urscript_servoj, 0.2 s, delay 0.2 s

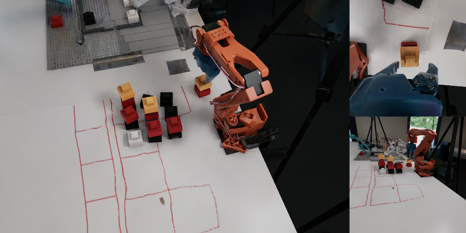R joints 77 -31 35 88 -2, 25 -138 74, -2 -2 -100, 15 -99 2, 44. Camera 214 303 658, -13 -50 -85, -97 25 0
servoj([1.3412, -0.5488, 0.6116, 1.5307, -0.0332])
rq_move(157)

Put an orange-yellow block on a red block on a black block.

servoj([1.3435, -0.5062, 0.7578, 1.3530, -0.0323])
rq_move(156)
